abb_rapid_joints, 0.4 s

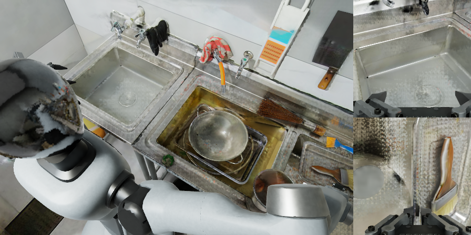R joints -95 -39 -4 85 29 5 2, 461 -747 227, 58 -34 -74, 80 8 60, 10. L joints 143 -52 -114 -121 -53 34 51, 308 469 320, 76 -30 -58, -38 -92 -3, 102. Camera -53 -355 1132, 45 29 -85, 54 -84 -1
T_ROB_R: MoveAbsJ [-94.9,-39.5,-3.6,84.8,29.0,4.6,1.9], vmax, fine, tool0;
T_ROB_R: g_MoveTo 10.3;
T_ROB_L: MoveAbsJ [142.9,-51.5,-113.9,-120.8,-52.5,33.6,51.0], vmax, fine, tool0;
T_ROB_L: g_MoveTo 101.8;

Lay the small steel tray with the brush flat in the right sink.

T_ROB_R: MoveAbsJ [-101.9,-34.7,0.3,76.5,29.4,5.2,0.2], vmax, fine, tool0;
T_ROB_R: g_MoveTo 0.0;
